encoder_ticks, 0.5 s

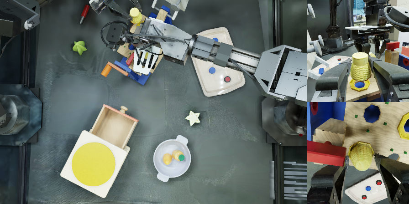R joints -22 31 -22 0 78 -4, 181 1 100, 1 2 -100, 96 -29 1, 43. L joints 60 53 -20 -91 108 121, 292 48 152, -72 -67 18, -68 73 -1, 27. Camera -7 -7 856, 6 0 -100, 0 -100 0
1801,2402,1800,2050,2940,2007,43,2727,2651,1817,1013,3276,3421,27

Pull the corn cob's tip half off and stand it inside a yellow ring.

1807,2376,1751,2065,3011,1960,43,2714,2650,1823,1007,3264,3428,0
